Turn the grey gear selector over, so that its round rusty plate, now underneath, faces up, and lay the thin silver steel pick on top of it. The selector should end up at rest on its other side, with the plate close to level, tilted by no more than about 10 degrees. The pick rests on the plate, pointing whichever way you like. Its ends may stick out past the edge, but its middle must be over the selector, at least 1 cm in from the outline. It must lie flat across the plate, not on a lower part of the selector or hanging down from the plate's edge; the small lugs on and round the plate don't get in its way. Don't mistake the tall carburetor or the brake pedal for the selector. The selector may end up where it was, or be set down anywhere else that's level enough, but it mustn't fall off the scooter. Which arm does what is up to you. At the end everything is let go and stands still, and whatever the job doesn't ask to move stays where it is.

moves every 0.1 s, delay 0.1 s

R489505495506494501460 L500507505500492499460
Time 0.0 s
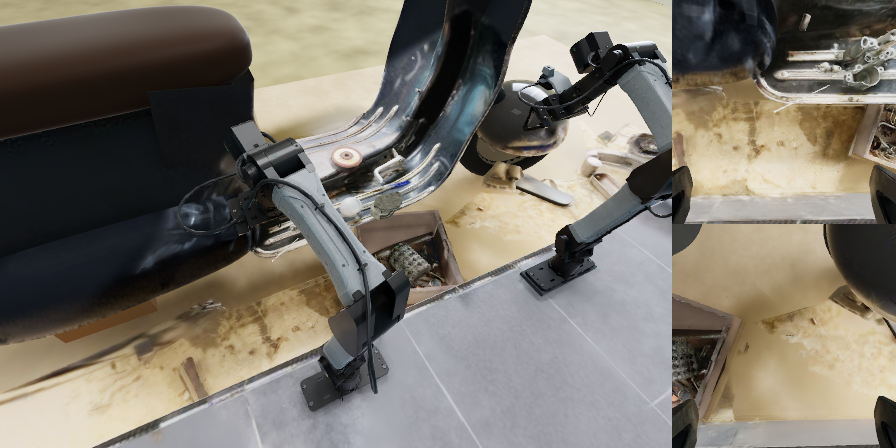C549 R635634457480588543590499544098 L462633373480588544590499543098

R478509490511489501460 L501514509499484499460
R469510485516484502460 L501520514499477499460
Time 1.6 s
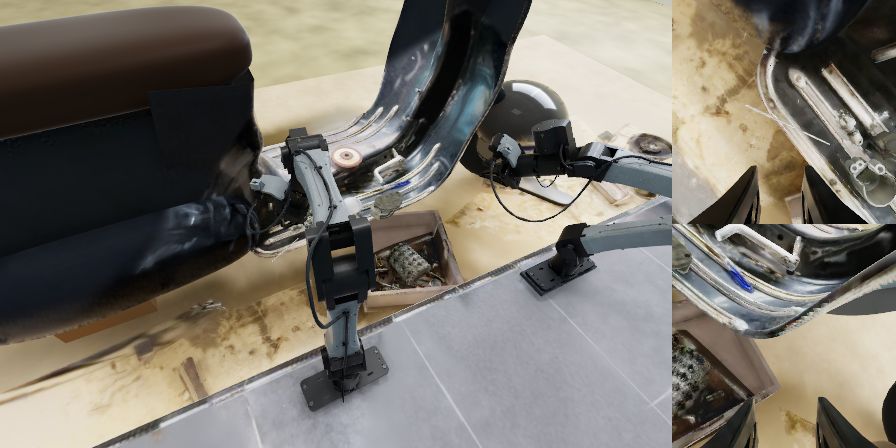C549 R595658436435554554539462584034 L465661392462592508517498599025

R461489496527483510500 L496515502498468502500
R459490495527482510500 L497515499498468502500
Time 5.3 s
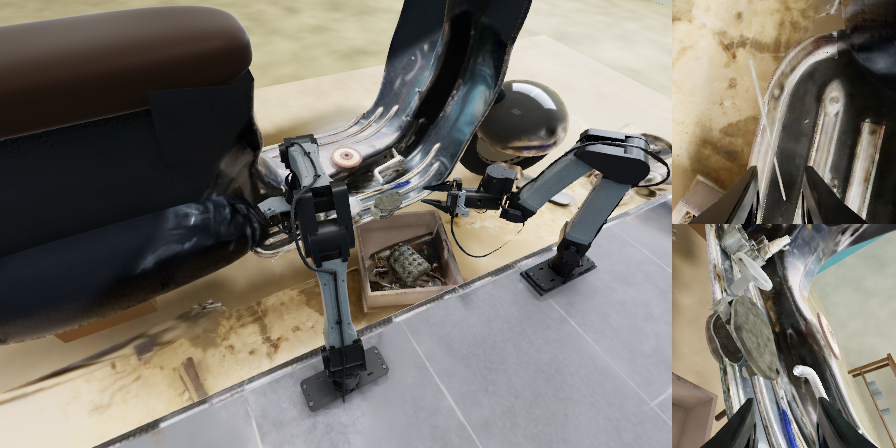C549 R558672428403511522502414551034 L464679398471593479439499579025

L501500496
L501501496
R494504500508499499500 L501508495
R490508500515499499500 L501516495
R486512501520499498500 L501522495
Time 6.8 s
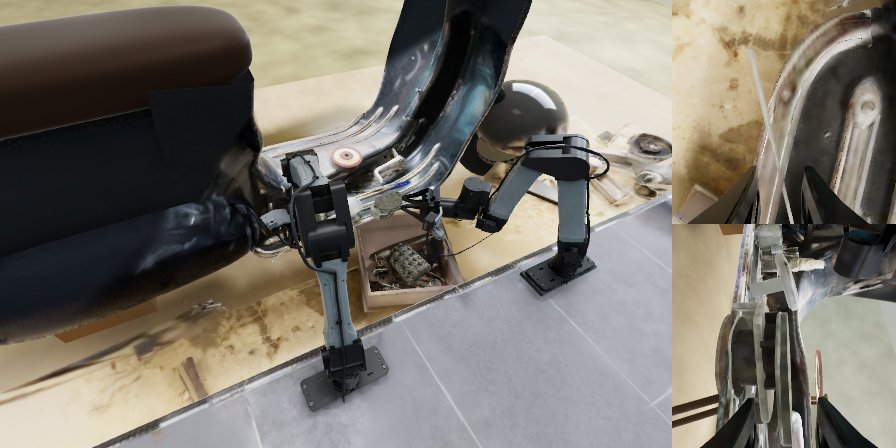C549 R543679427402503519497400504034 L464689396471593477439501579025

R494504509503505500500 L500508500
R494505509502505500500 L500508499
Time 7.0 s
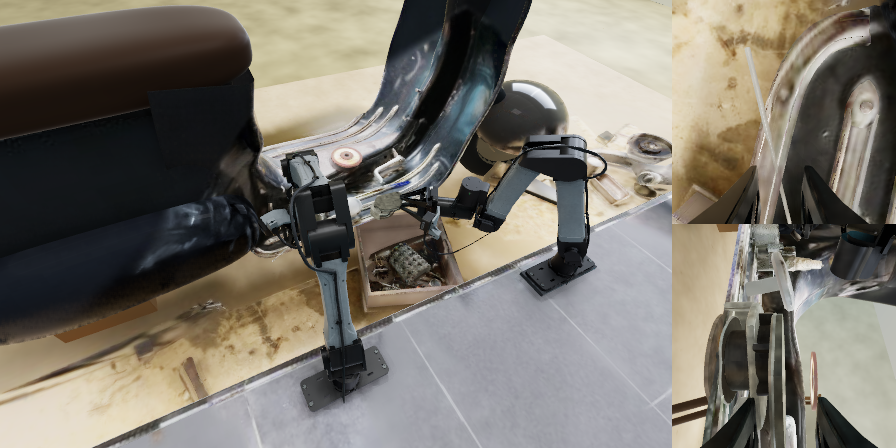C549 R542679427402502519498400502034 L464689396471593477439500579025

R494505509502505499500 L500508499
R496504509501505499500 L501508499
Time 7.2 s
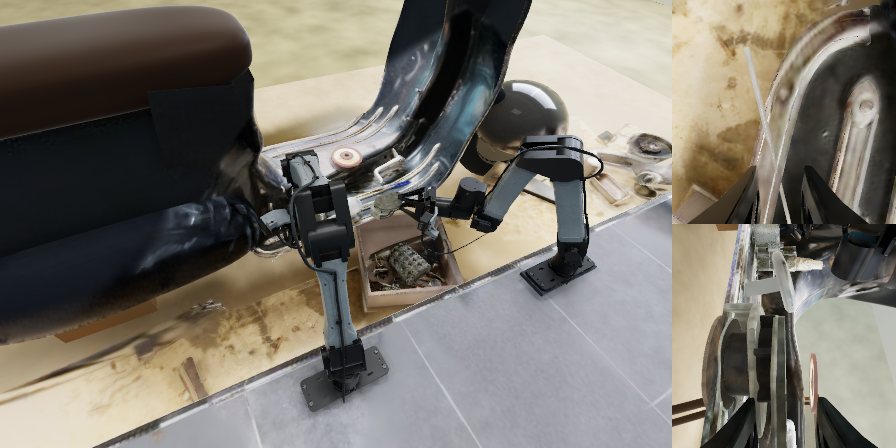C549 R540679428402502519498400501034 L464689396471593477439500579025

R499503508500504499500 L501508498
R501506507499504499500 L501508498
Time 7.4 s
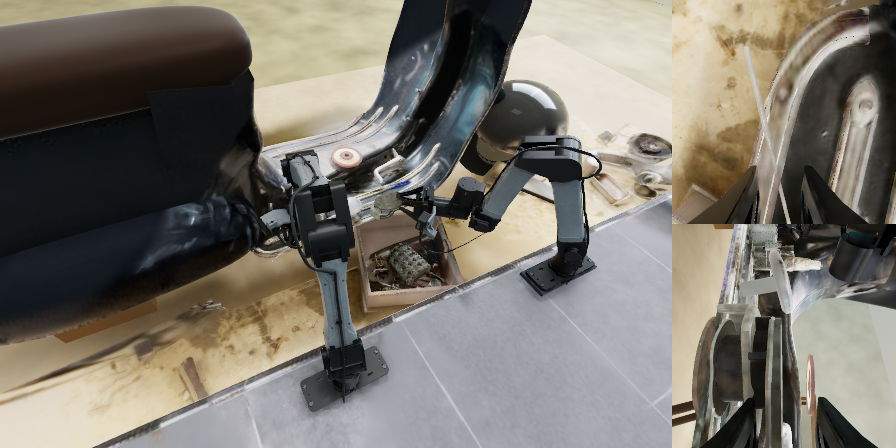C549 R539678428402500520499400500034 L464689396471593477439500579025

R502508507499504498500 L501508498
R502507507499504498500 L500507499
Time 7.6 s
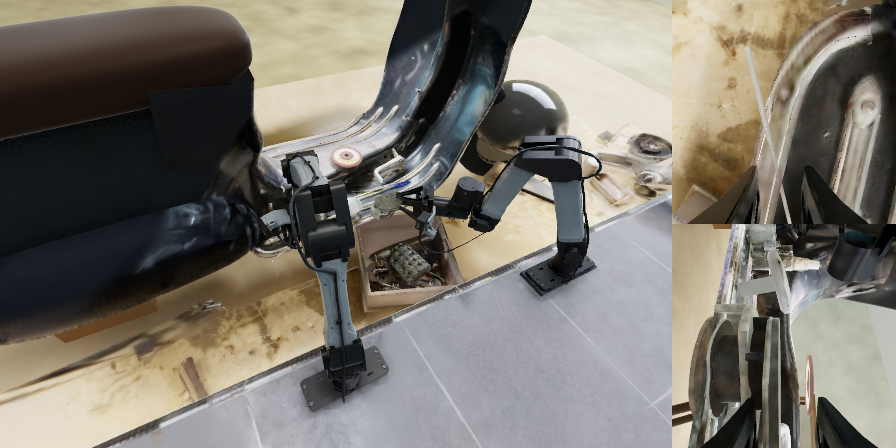C549 R539679428402501520499400500034 L464689396471593477439500579025

R502505507499504498500 L500507499
R502505507499504499500 L500507499
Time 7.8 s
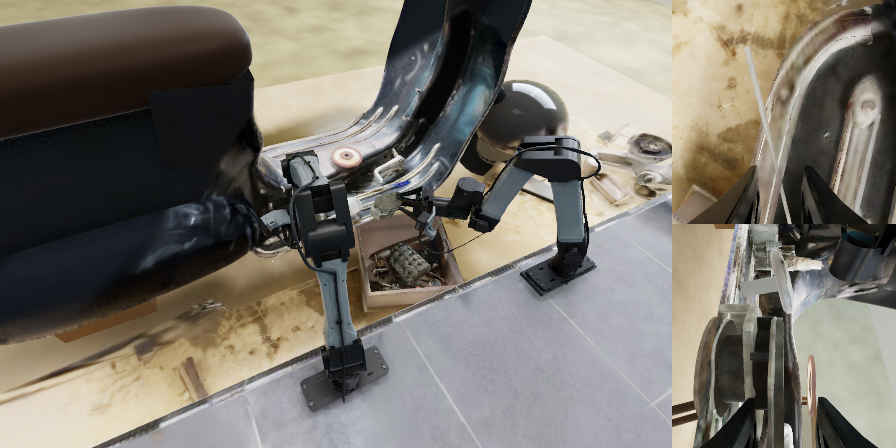C549 R539679428402501520499400500034 L464689396471593477439500579025

R502505507499504499500 L500507499
R502505507499504499500 L500507499
R502505507499504499500 L500506499
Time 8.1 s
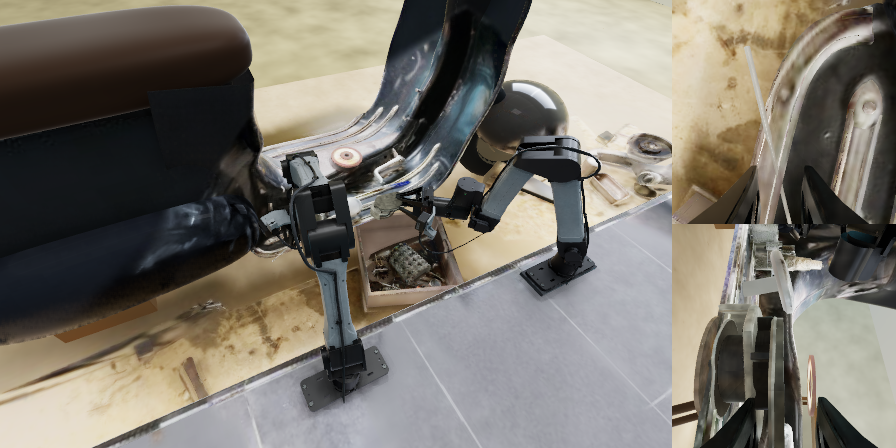C549 R539679428402501520499400500034 L464690396471593477439500579025

R502505507499504499500 L500504500
R502504506499504499500 L500504500
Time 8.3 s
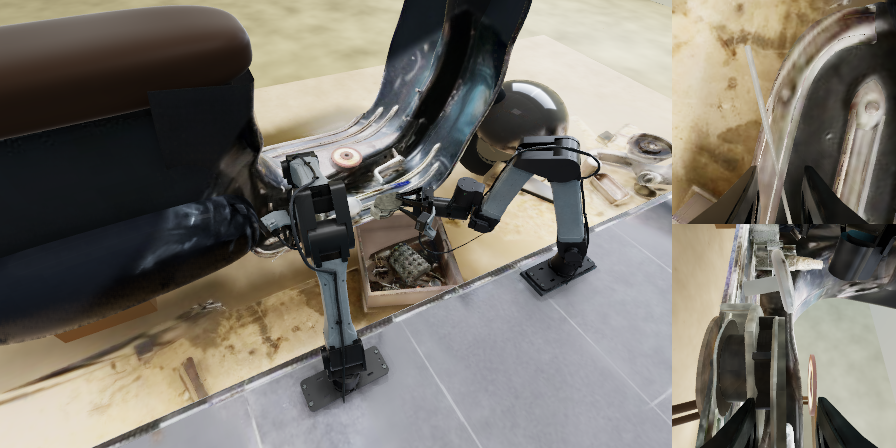C549 R539679428402501520499400500034 L464690396471593477439500579025

R501502505500503499500 L500504500
R501501503 L500504500
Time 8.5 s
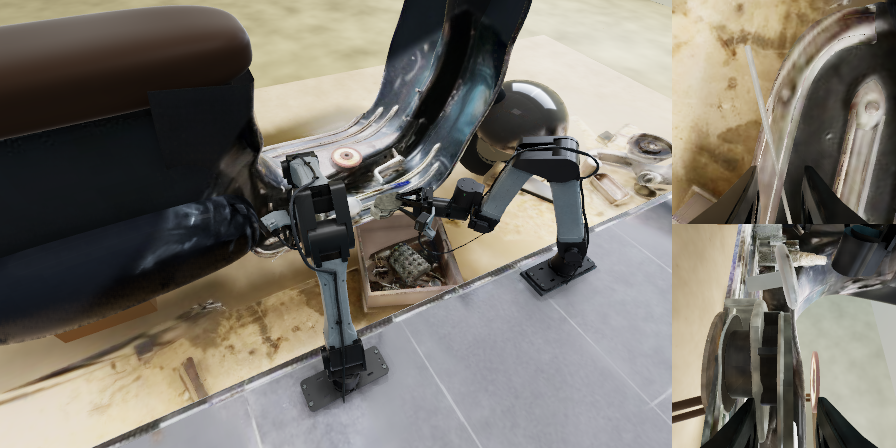C549 R540680429402502522498400500034 L464690396471593477439500579025

R501501503 L500504500
R501501502 L500504500
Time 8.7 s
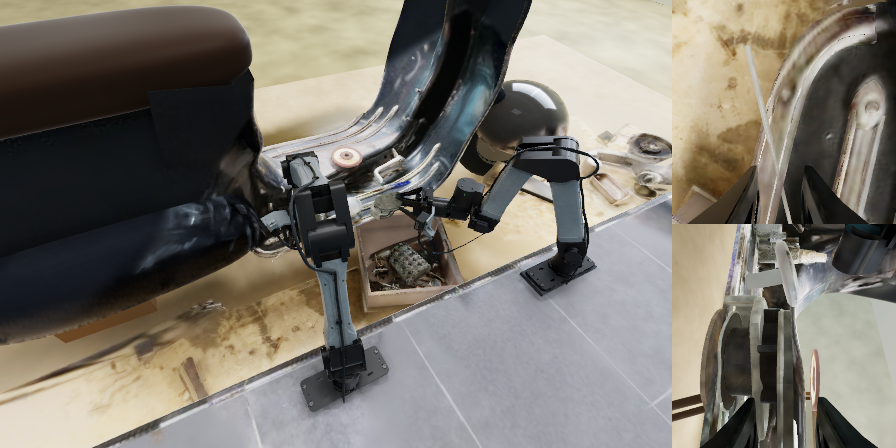C549 R540680429402502522498400500034 L464690396471593477439500579025

R501501502 L500504500
R501501502 L500504500
R501501502 L500504500
R501501502 L500504500
R501501502 L500504500
L500504500
R501501501499501500466 L500504500500500500475
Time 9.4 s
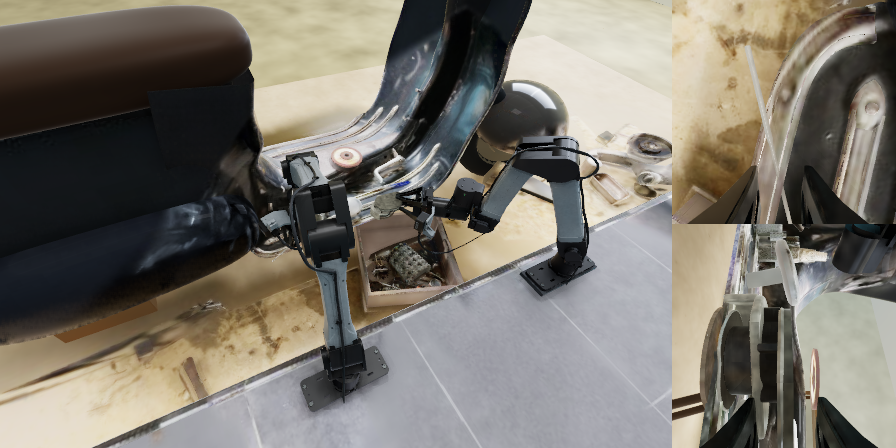C549 R540680429403502522498400500034 L464690396471593477439500579025

R500501501499501500466 L500504500500500500475
R500501500499500500486 L501504499499500500492
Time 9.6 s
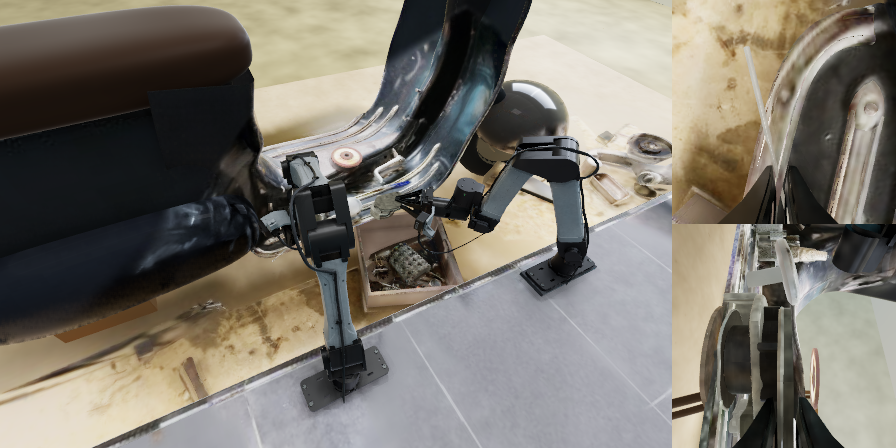C549 R540680429403502523498400500006 L464690396471593477439501579003

R501501501499500499495 L501504501
R501501500499500499495 L501504501
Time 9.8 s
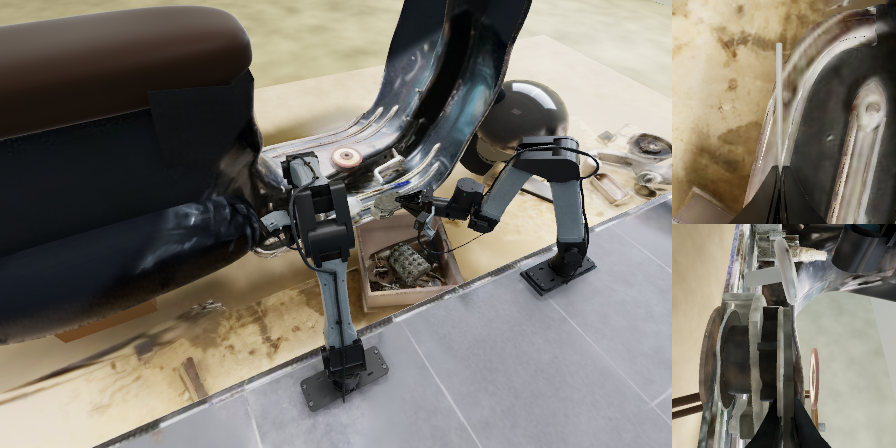C549 R540680429403502523498400500006 L464690396471593477439501579003

R500501500499500499495 L501504501
L501504501
L501503501
L501504501
L501504501
L501503501
L501504501
L501504501
L501504501
L501504501
L501503501
L501504501
L501504501
L501503501
R500481499500502504495 L501488501499506501498
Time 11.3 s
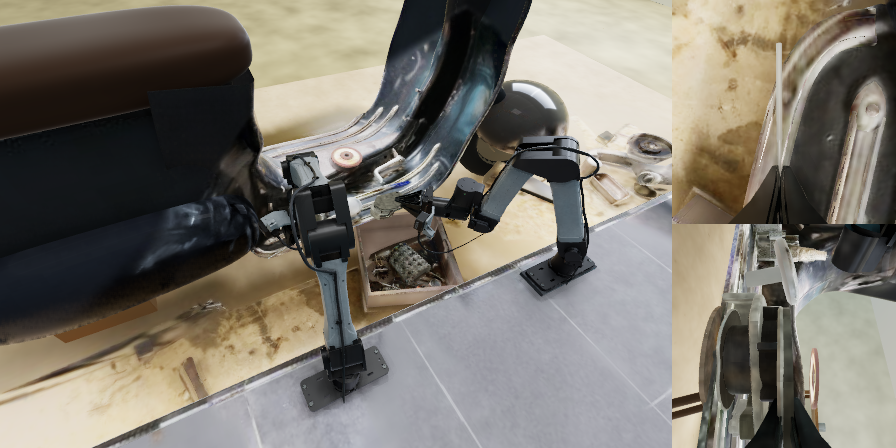C549 R540679429403502523498400500006 L464690396471593477439501579003

R500461498500504509495 L501472501498512503498
R500443497497512510495 L502459501498519504498
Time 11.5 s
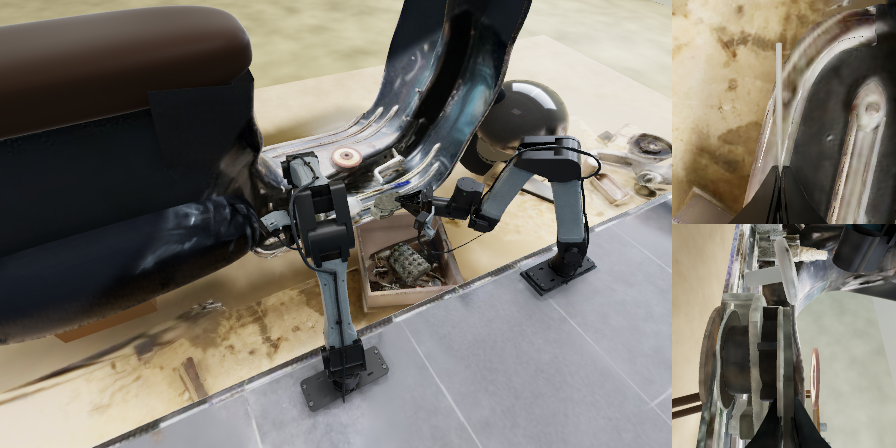C549 R539679430403504524496400501006 L464690396471593477440501580003

R500426495495518512495 L502447500498523505498
R501429496497515514495 L502451499499519506498
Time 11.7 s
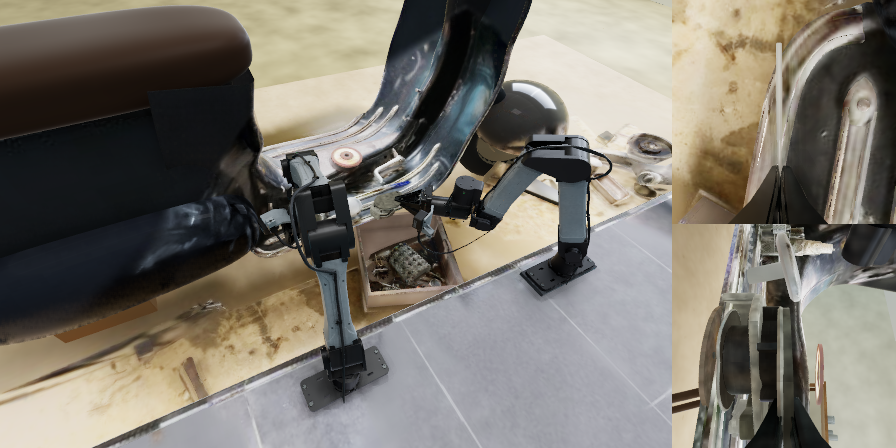C549 R539677428405510530491401506006 L464687397469592478447503585003

R501428500496517519495 L505448497499521507498
R501435506494520521495 L507447496499523508498
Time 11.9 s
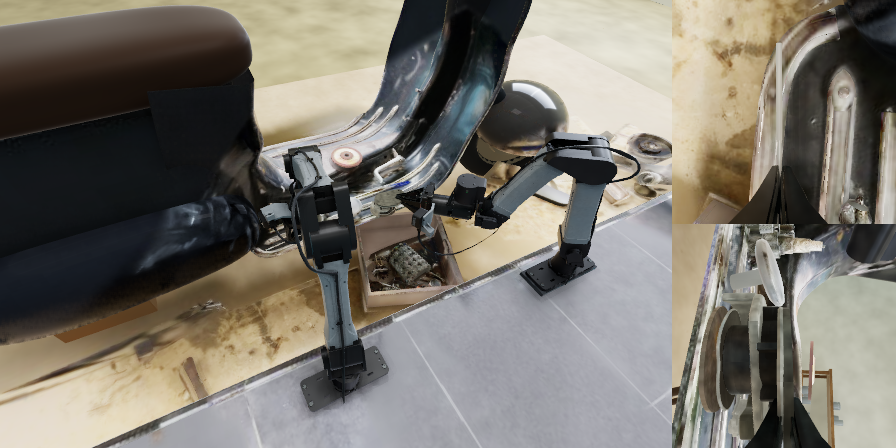C549 R539673426407510534492401507006 L465684397467592480452502588003

R500443508489521524495 L510446496500527508498
R499441506486519529495 L511444497501530508498
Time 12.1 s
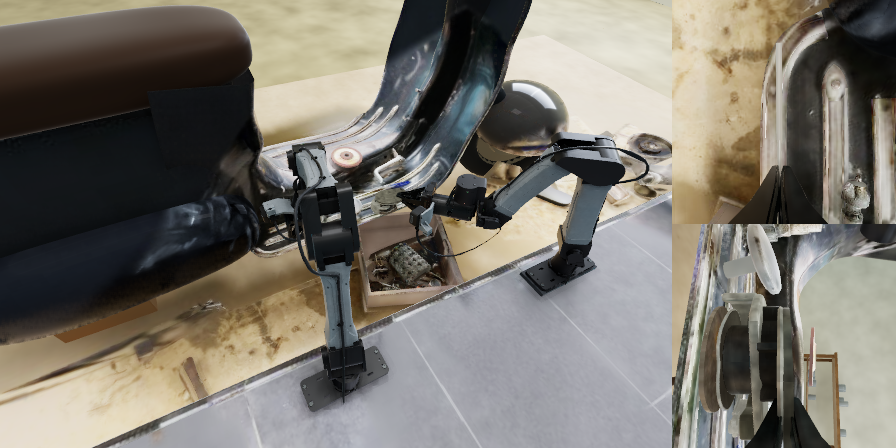C549 R540674427412515545490401514006 L467679397463592483464503593003

R499436506475514539495 L511444497501531509498
R499435507465510547495 L512448495500531509498
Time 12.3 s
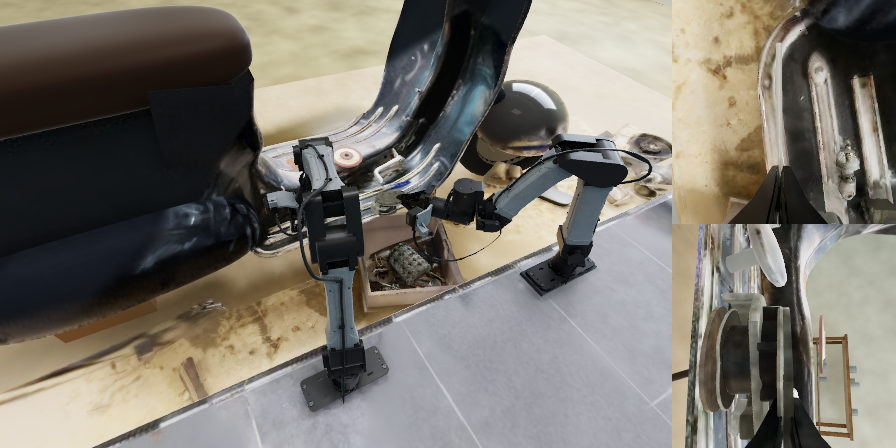C549 R540674427415516549493402521006 L468674398461591489473501596003

R498435506453507556495 L512454495499530509498
R496435502445505562495 L512459495499530508498
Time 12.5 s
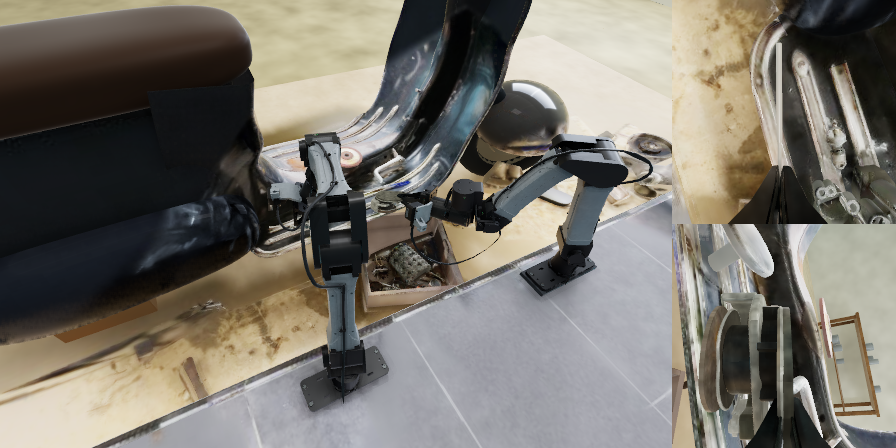C549 R541674428417517554510410543006 L472668398457590497491499600003

R495434501439504567495 L512463495499530508498
R494434500435504570495 L512466498500531508498
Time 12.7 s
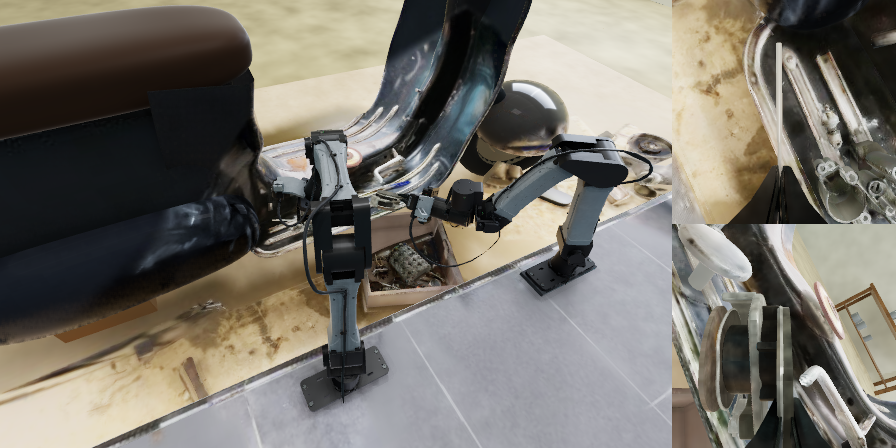C549 R541674429418517554529429565006 L474665398456590501504501600003

R494434499433503571495 L512470502502531507498
R493434499432503572495 L512473506504531506498
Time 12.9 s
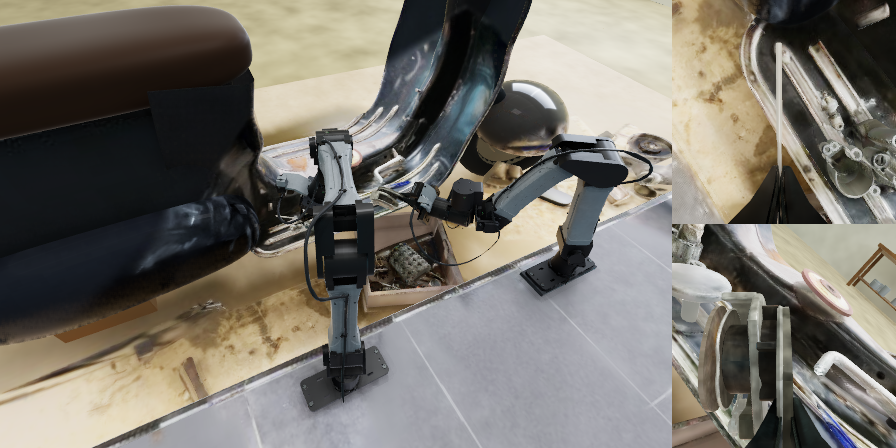C549 R541674429418517555542453578006 L476663397456590504515503599003

R493434498432503572495 L513475509505531505498
R493434498432503572495 L515476512506531504498
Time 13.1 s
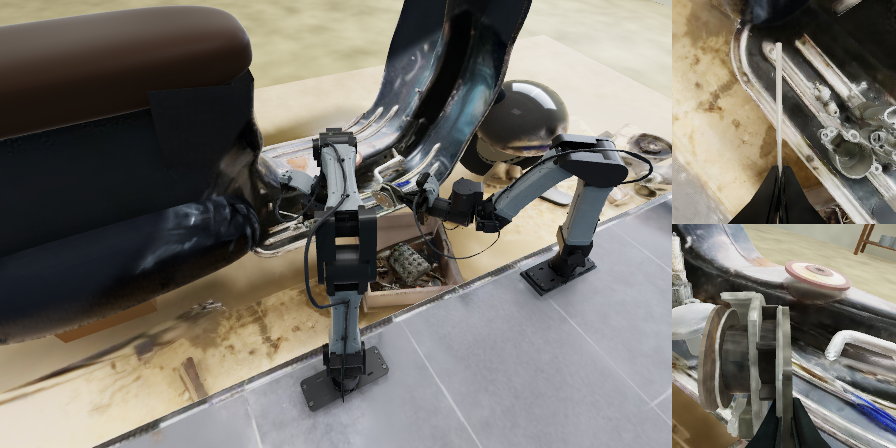C549 R542674429418516554554491584006 L477662397456589509528504596003

R493434498432503572495 L517477513506531503498
R493434498433503571495 L519478514507531502498
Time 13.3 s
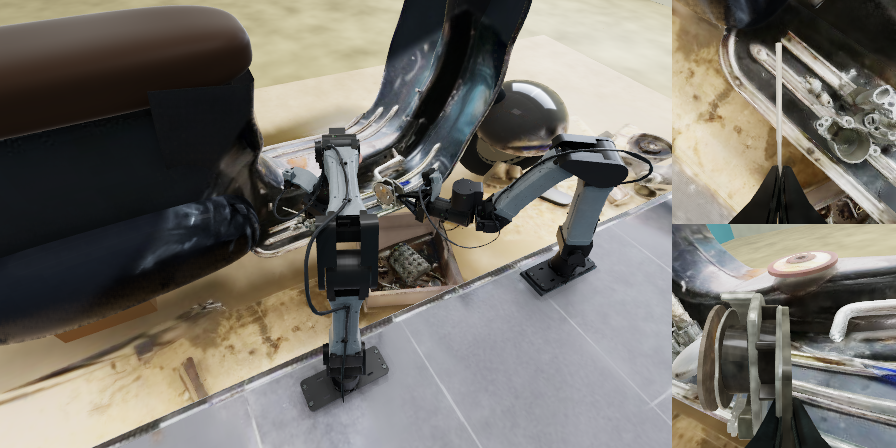C549 R542674429418516555556541572006 L479661398457589515544506590003

R493434498438502568495 L520478514507532501498
R493435498443502565495 L521478515508532501498
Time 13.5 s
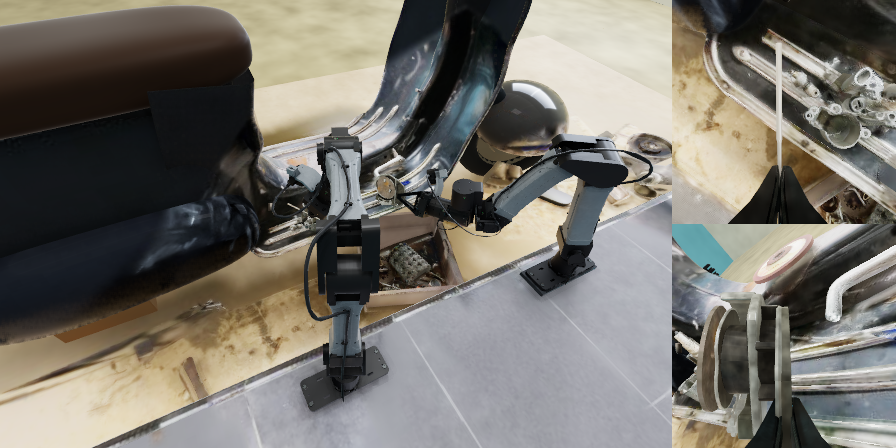C549 R541674429418516555550566556006 L481661398459589519553506585003

R493448497456505557495 L522477515508532500498
R493461497467509550495 L523477515508532500498
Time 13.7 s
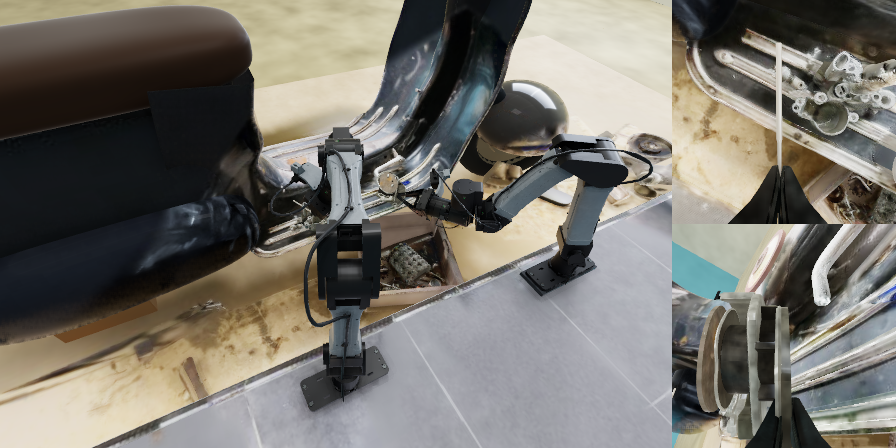C549 R541674429418515555534590526006 L483660400464590526566506575003

R493475496478514542495 L523477516508532500498
R493490497485517537495 L523478516509531500498
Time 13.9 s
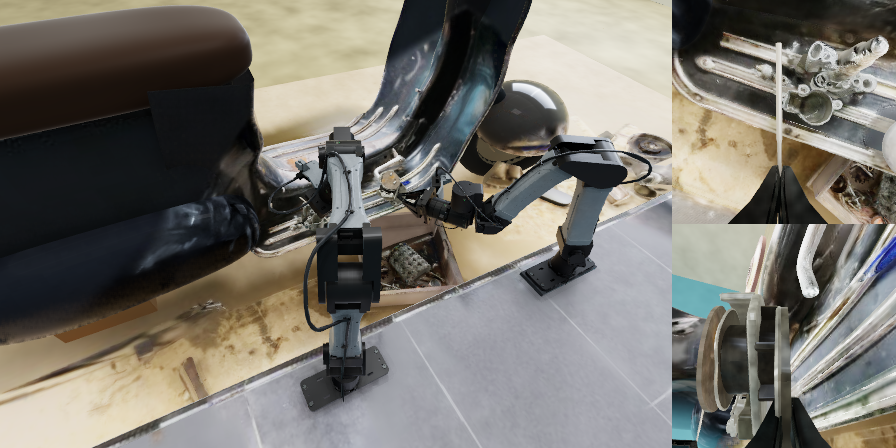C549 R541675428419514558527595514006 L485660401467590529574505568003

R495486500491516532495 L520479514509525500498
R496479503495516531495 L522479515509526499498
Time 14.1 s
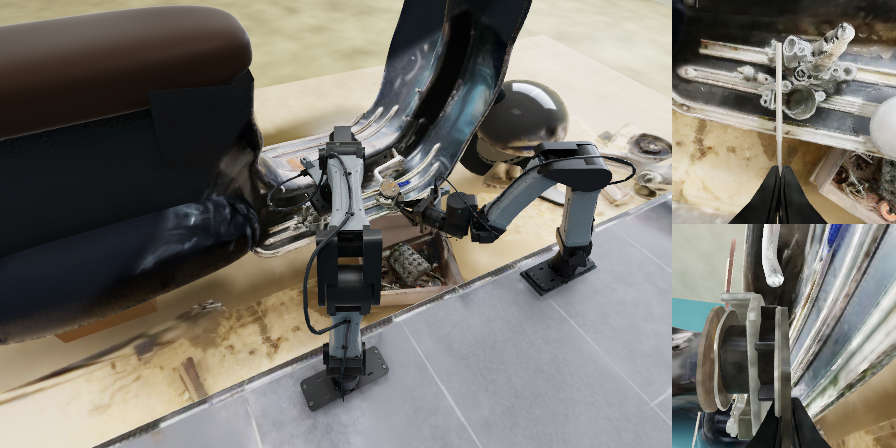C549 R541683426423516562524597504006 L487660402472590532581505558003

R497472505497517531495 L524479517510527499498
R495471505499513529495 L527480520510530499498
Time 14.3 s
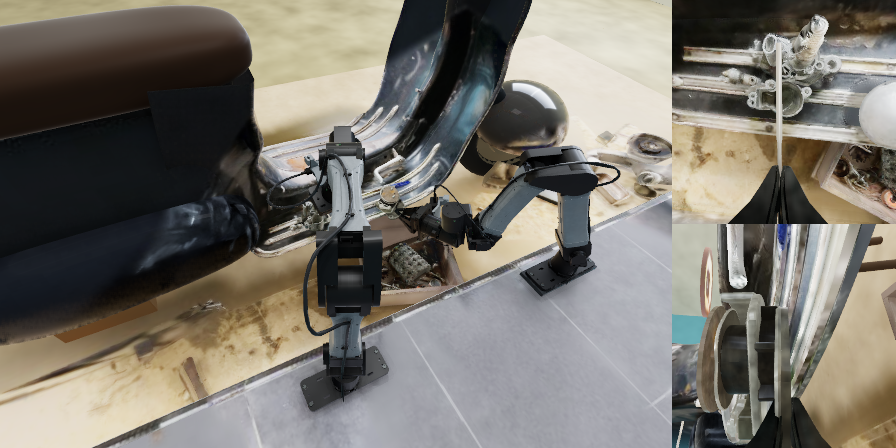C549 R541688427429515568520598498006 L490660403477591535588504547003

R496478503500509525495 L529480521510531499498
R497477503501505521495 L524478518511525499498
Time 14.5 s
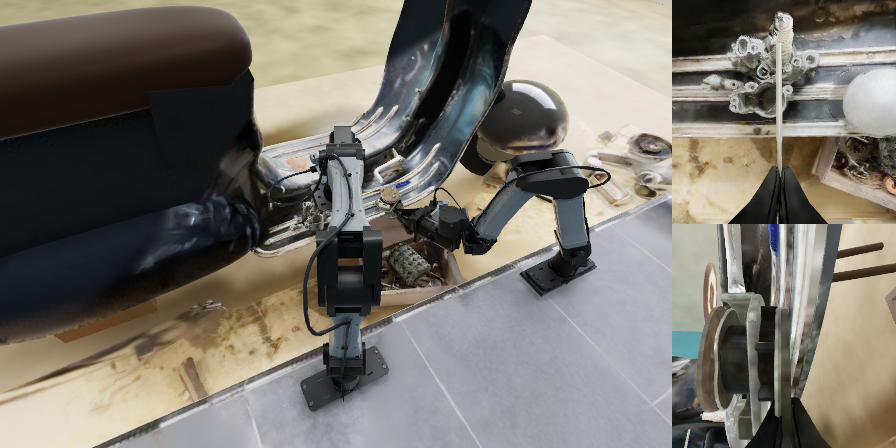C549 R540688427431513571516599497006 L492661404481591537592504538003

R497481503501504517495 L523480518510523499498
R498485502501503514495 L522481518510521499498
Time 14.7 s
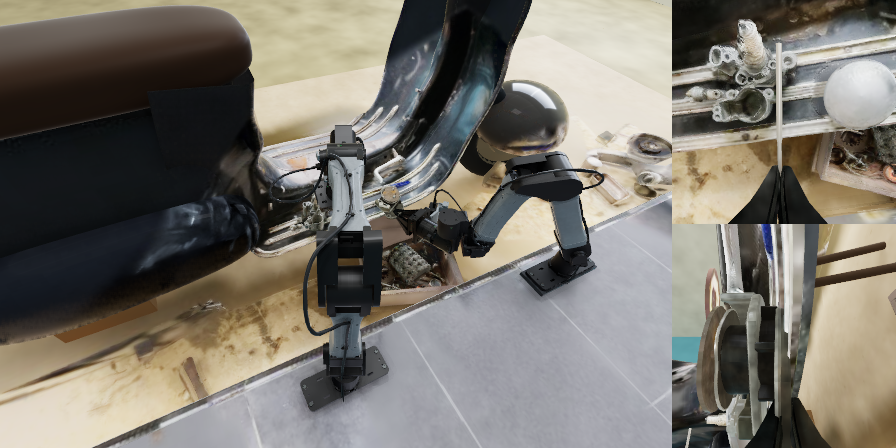C549 R540689427432511572512599496006 L495660406487591539596503526003

R497489502501502512495 L522482518510521499498
R498490501501502511495 L520482517509518499498
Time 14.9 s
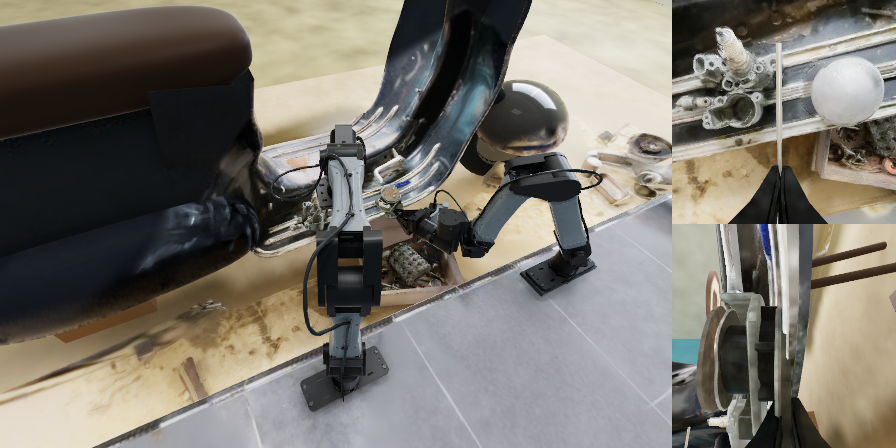C549 R540689427432510573511599496006 L496660407490591541598502519003

R498493501501502509495 L516482515509513499498
R498496501501501508495 L513483514509509499498
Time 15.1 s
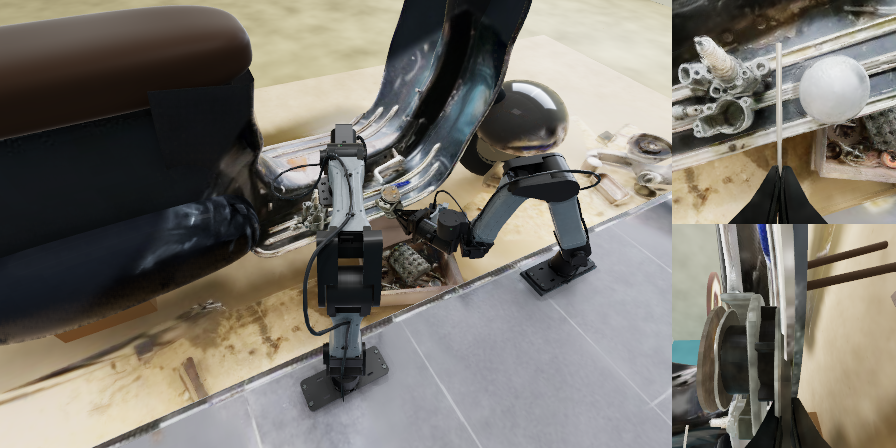C549 R540689427432510573510599496006 L498660407493591541599501513003

R498498501501501507495 L511482513509507499498
R498501500501501505495 L510482513509506499498
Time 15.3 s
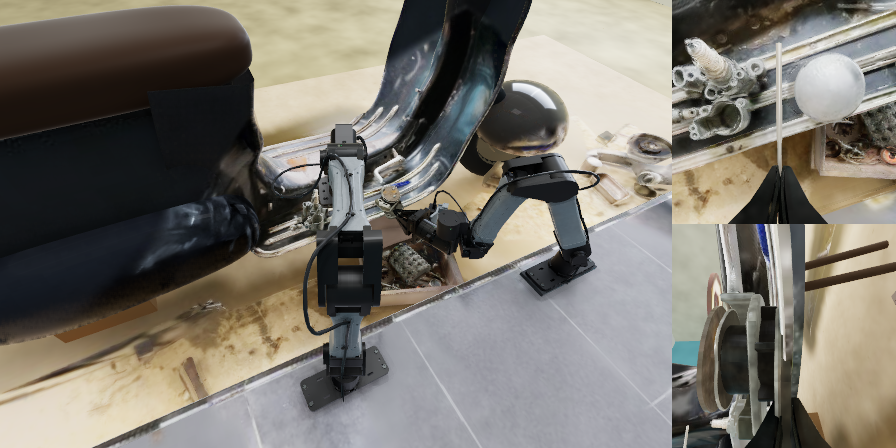C549 R540689427432509573509599496006 L498660408494591542599501512003

R498503500501501504495 L510482513509505500498
R498503500501501504495 L509482513509504500498
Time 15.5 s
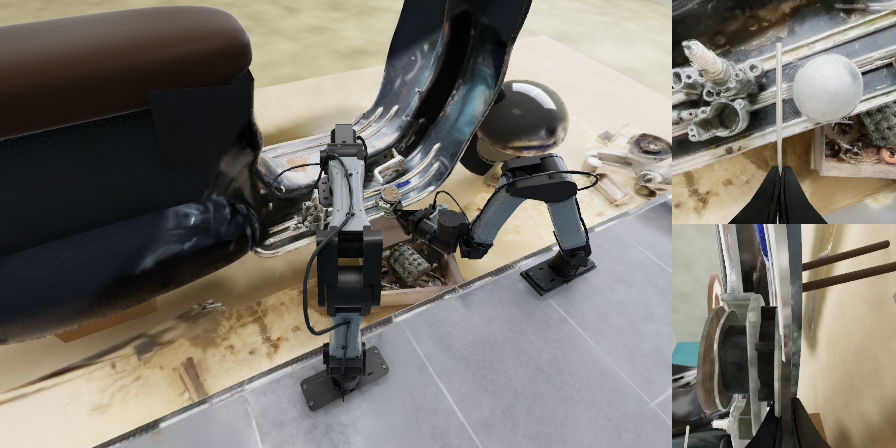C549 R540689427432509573508600496006 L498660408494591542599501511003

R499503500501500504495 L509482513509504500498
R499502500501500503495 L508482513509504500498
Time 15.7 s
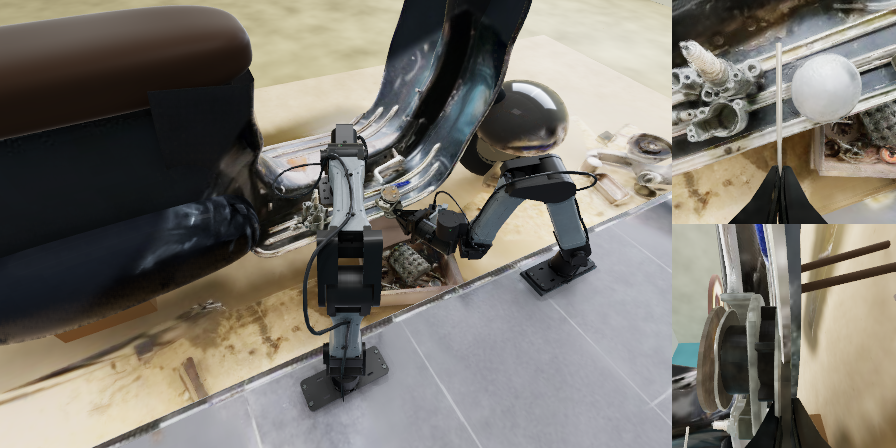C549 R540689427433508573508600496006 L498660408494591542599501511003

R499502499501500503495 L508482512509504499498
R499503499501500503495 L508482512509504500498
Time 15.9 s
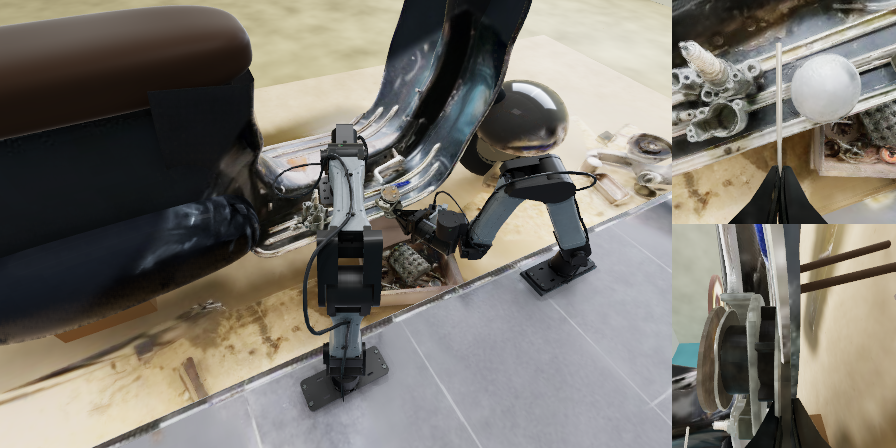C549 R540689427433508573508600496006 L498660408494591542599501511003

R499502500501500503495 L508482512509504500498
R499502499501500503495 L508482512509504500498
R499502499501500503495 L508482512509504499498
R499503499501500503495 L508482512509504500498
R499502499501500503495 L507483511508503499498
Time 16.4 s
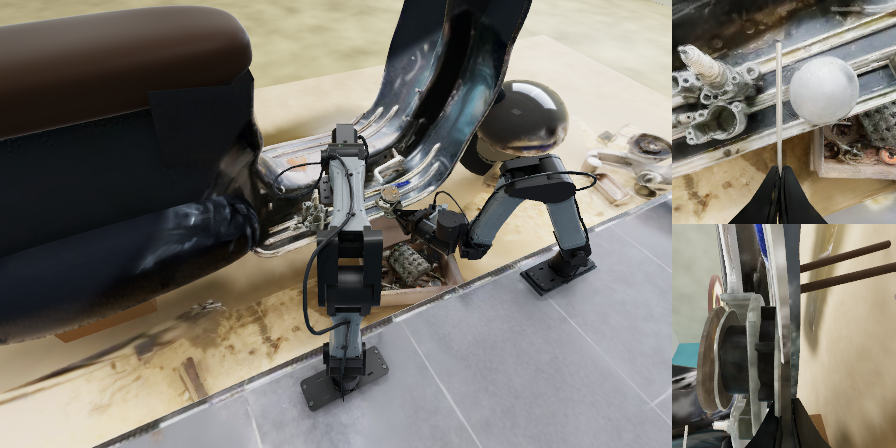C549 R540689427433508573508600496006 L499660409495590543599501510003

R499502500501500503495 L506484509507503499498
R499502500501500503495 L505484509507503499498
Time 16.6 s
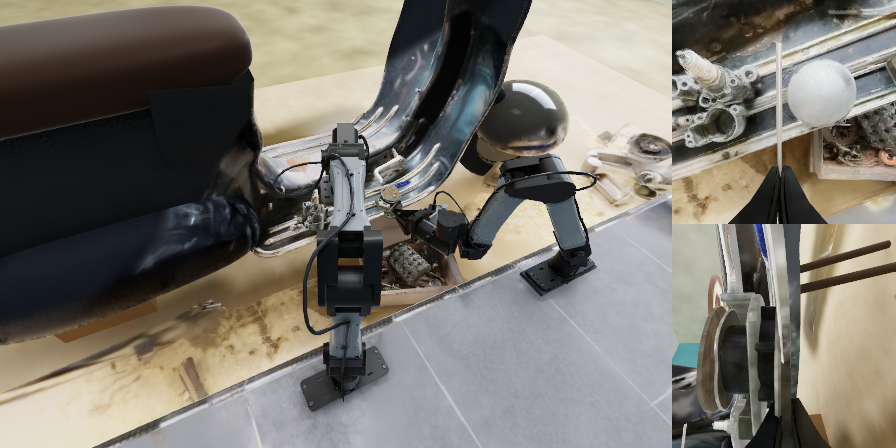C549 R540689427433508573508600496006 L499660409495590543600501509003

R499502499501500503495 L505484509507503499498
R499502499501500503495 L505484509507502499498
R499502499501500503495 L505484509507502500498
R499502500501500503495 L505484509507502500498
R499502500501500503495 L505484509507502499498
R499502499 L505484509507502499498
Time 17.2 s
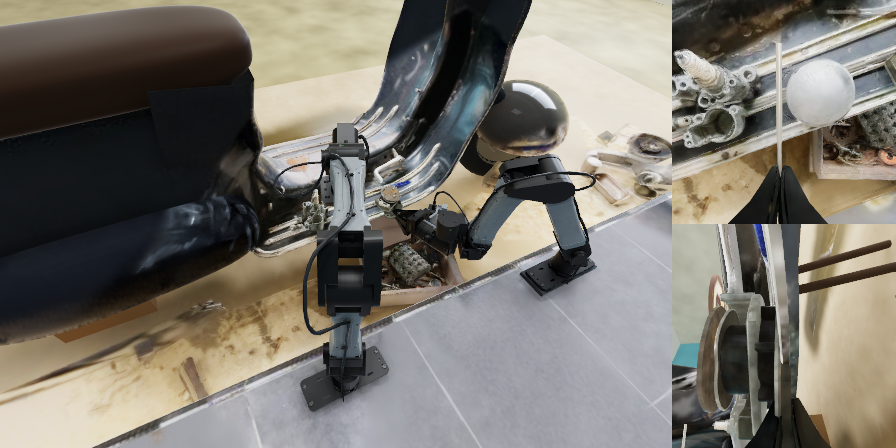C549 R540689428433508574507600496006 L499660409495590543600501509003

R500502499 L505484509507502500498
R500502499 L505484509507502500498
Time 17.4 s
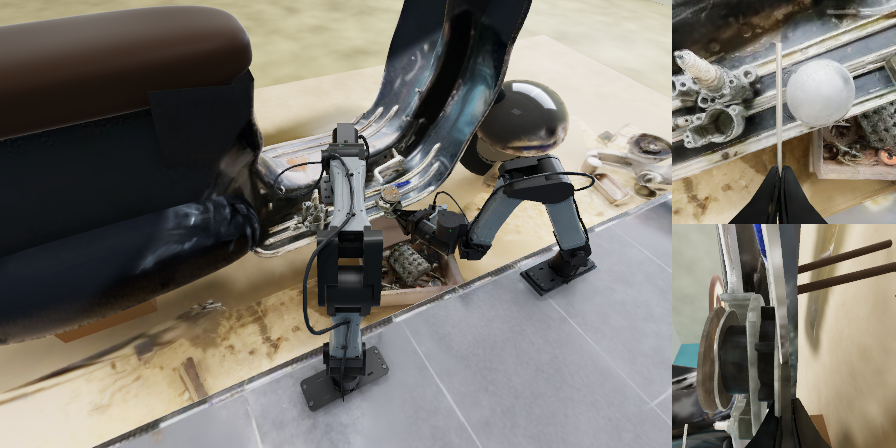C549 R540689428433508574507600496006 L499660409495590543600501509003

R500502499501500502540 L514487516506510499498
R500502499501500502540 L523489523506517499498
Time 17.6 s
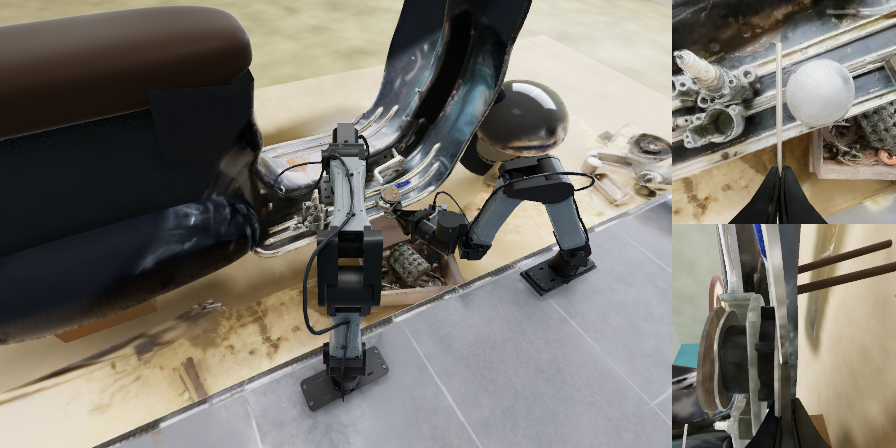C549 R540689428433508574507600496017 L500660409495590543600501508003

R500501499501500502528 L532491529506524499498
L536491532506527499498
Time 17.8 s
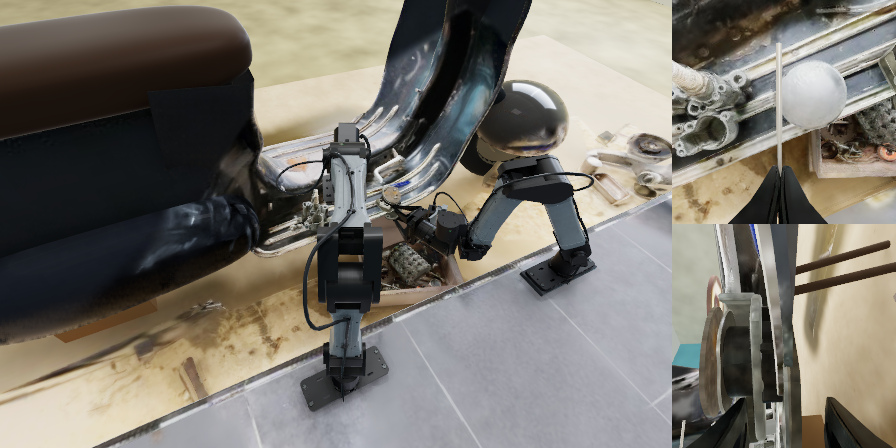C549 R540690428433508574507600496044 L502661411498591542600501502003

L537489532506529498498
L537488532507529498498
